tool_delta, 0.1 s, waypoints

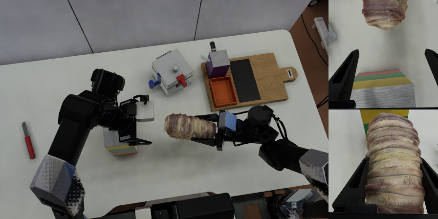R 92 759 204, -96 24 15, 16 2 99, 61. L -47 716 200, 64 76 3, 4 1 -100, 90. Camera 922, 0 95 33, 100 0 0

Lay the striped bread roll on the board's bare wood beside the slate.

R516517475489500503484 L498498501499500500501
